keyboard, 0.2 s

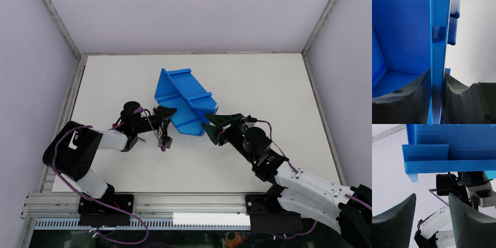R 56 716 408, -59 10 80, -20 94 -27, 43. L -64 822 509, 92 20 33, -17 98 -13, 8. Camera 942, -2 88 48, 100 2 0

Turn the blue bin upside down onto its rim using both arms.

R> a2 f1 x1 L> x8
